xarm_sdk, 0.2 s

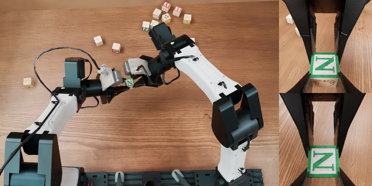R 329 50 140, -19 68 -71, 97 25 -2, 28. L 320 83 138, 23 -89 -39, -97 -26 1, 29. Camera 27 40 901, 32 -1 -95, -2 -100 0
right.set_servo_cartesian([329.0, 49.9, 139.5, -178.4, -44.7, 103.4])
right.set_gripper_position(259)
left.set_servo_cartesian([320.1, 83.3, 138.1, 178.0, -67.2, -73.1])
left.set_gripper_position(261)

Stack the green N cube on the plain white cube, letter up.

right.set_servo_cartesian([329.2, 50.0, 139.9, -178.6, -44.7, 103.5])
right.set_gripper_position(549)
left.set_servo_cartesian([320.2, 83.3, 138.1, 178.1, -67.2, -73.2])
left.set_gripper_position(163)
